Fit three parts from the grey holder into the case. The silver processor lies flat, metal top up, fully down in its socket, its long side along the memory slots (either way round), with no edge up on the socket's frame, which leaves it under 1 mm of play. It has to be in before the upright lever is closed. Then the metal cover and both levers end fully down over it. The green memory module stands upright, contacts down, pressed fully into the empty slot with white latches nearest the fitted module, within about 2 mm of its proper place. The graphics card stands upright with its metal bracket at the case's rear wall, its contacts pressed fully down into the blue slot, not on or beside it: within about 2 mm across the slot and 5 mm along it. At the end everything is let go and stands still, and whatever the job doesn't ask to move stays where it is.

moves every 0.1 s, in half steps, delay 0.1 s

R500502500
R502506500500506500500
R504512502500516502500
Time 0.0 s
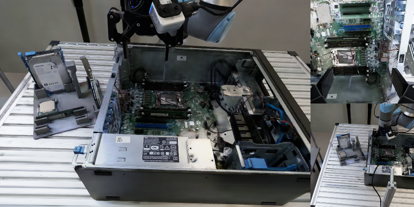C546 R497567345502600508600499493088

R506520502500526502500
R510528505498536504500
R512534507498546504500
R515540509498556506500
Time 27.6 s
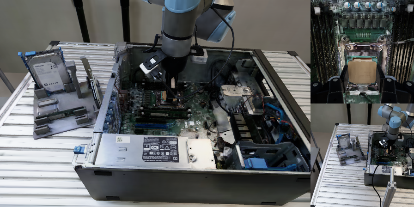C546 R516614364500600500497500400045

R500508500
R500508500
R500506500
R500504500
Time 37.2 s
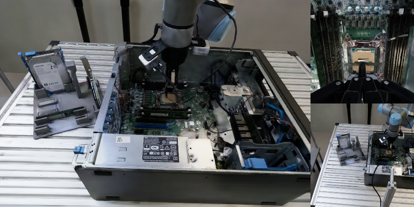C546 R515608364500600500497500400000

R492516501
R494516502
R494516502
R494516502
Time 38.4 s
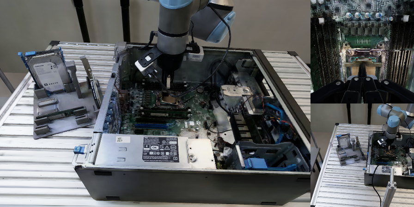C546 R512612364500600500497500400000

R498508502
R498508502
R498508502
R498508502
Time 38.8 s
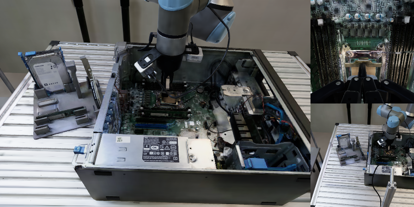C546 R512613364500600500497500400000

R498508502
R498508502
R498508502
R498508500
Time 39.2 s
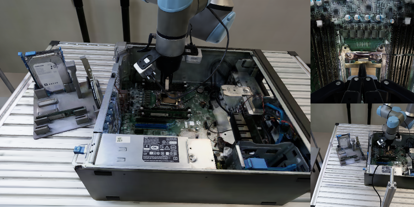C546 R512614364500600500497500400000

R498506500
R500506500
hold
hold
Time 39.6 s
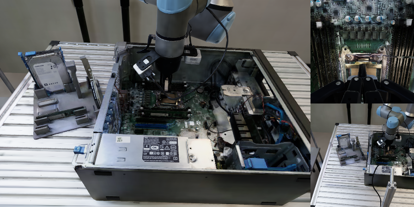C546 R511615364500600500497500400000

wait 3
R500502502
R500502500
R500504500
hold
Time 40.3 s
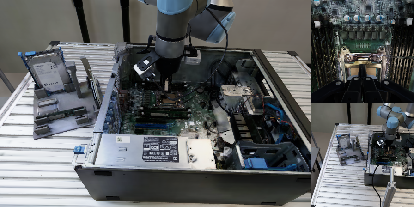C546 R512615364500600500497500400000

R498504500
hold
R498504500
hold
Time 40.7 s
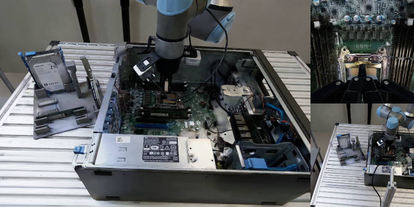C546 R511616364500600500497500400000

R500500500
hold
R500498500
R502496502
R502494502
R500492502
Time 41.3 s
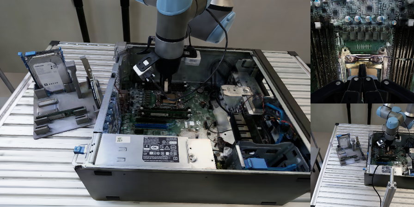C546 R511616364500600500497500400000

R498490500
R498492498
R498494498
R494472500
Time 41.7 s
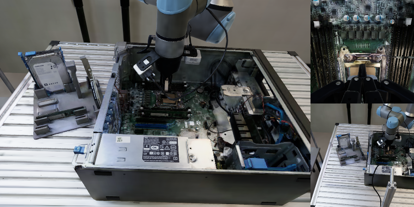C546 R512615364500600500497500400000

R488448503
R473432508510500501500
R459422511520500499500
R445424514528500500500
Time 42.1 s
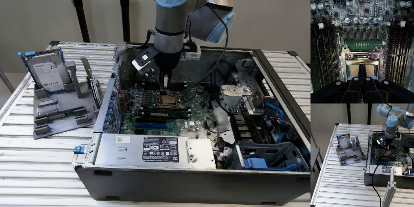C546 R510610365500600502497502400000

R435428515534500500500
R437444515532500500500
R439462516528500500500
R443476514522500500500
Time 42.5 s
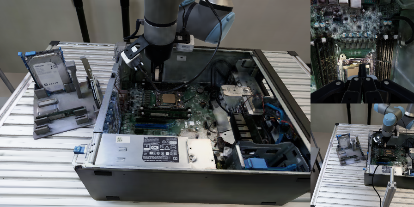C546 R503602367500599514497514401000

R455486511516500499500
R465492517514500501500
R472496526512500501500
R480498529510500501500
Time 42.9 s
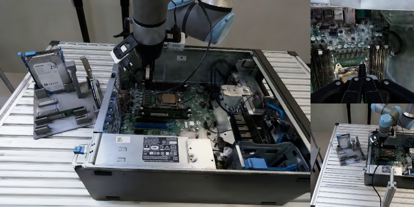C546 R497600369501597523497523403000

R492500533508500501500
R503502536508500501500
R508502531506500500500
R518500523
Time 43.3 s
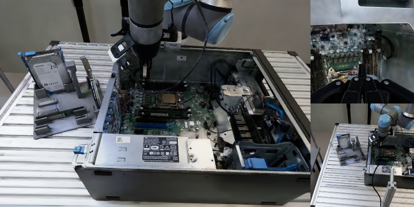C546 R496601372500597526497526403000

R529498514
R525498508
R534496504
R538496501
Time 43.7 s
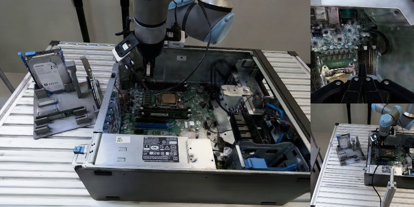C546 R499601374500596527496527404000

R532496500
R536498499
R538500499498500500500
R532500498
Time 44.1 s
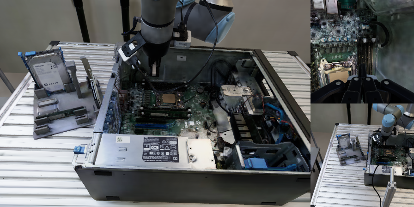C546 R503600374500596527496527404000

R536504499
R538508499496498500500
R530508498
R532512496
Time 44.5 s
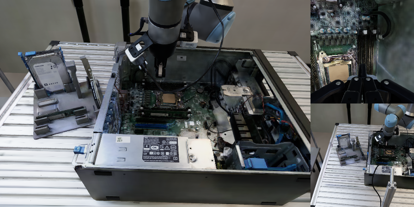C546 R507601374500597526497526404000

R534516496
R528514498
R528518496498500500500
R526520496
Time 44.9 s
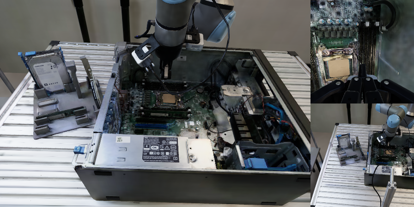C546 R511603374500597525497525403000

R524520496496500500500
R522522498
R520522497
R518522497
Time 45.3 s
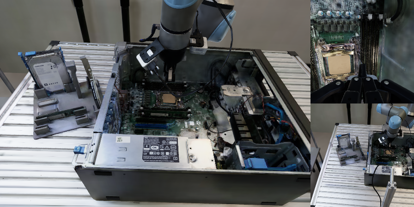C546 R514605373500597524497524403000

R516520497
R514518497498500500500
R512518497
R510518499
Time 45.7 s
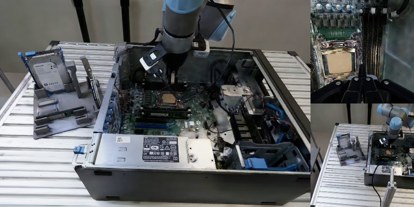C546 R516608373501597523497523403000

R508514499
R506514498498500500500
R506514498
R504512500
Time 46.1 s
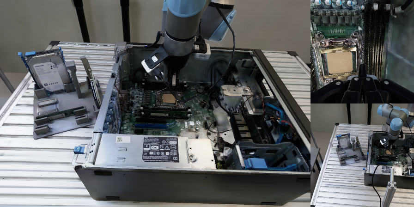C546 R517610373501597522497522403000

R504512500
R504510500
R504508500
R502508500
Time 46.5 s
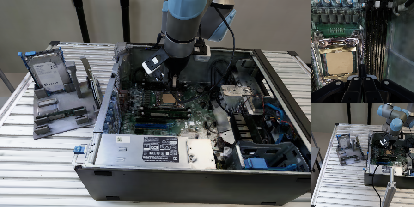C546 R518611373501598522497522402000

R502508500498500500500
R502508500
R502508500
R502508500
